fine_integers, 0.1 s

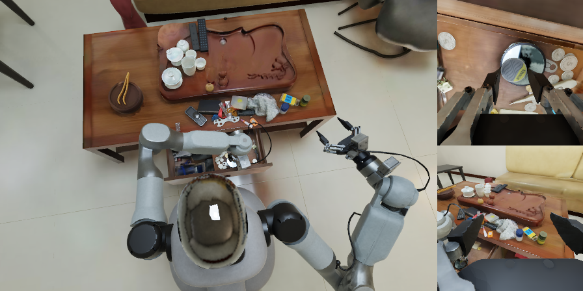R 297 -443 608, 89 38 -25, 40 -92 2, 92. L 301 -141 164, 0 0 -100, -17 99 0, 40. Camera 71 -14 1398, 25 -4 -97, -14 -99 0
29720,-44336,60796,-22607,-4908,-17654,9220,30088,-14084,16365,2655,-31282,-20,4006

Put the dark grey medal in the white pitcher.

29720,-44336,60796,-22607,-4908,-17654,9220,30175,-14024,18275,2645,-31325,-17,2750
